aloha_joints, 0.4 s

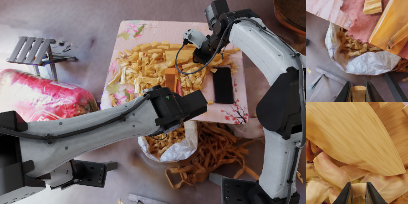R joints 20 138 121 -59 -11 -39, 484 -101 51, 16 27 -95, 87 -50 1, 17. L joints -60 107 83 -65 -8 -85, 195 23 82, 12 7 -99, 42 -91 -1, 17. Camera 90 10 611, 32 8 -94, 11 -99 -5
[-1.047, 1.873, 1.441, -1.135, -0.144, -1.479, 0.17, 0.345, 2.408, 2.114, -1.026, -0.200, -0.683, 0.17]

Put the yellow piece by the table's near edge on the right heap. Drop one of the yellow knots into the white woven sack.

[-1.047, 1.872, 1.441, -1.132, -0.171, -1.481, 0.13, 0.335, 2.415, 2.143, -1.051, -0.226, -0.691, 0.14]
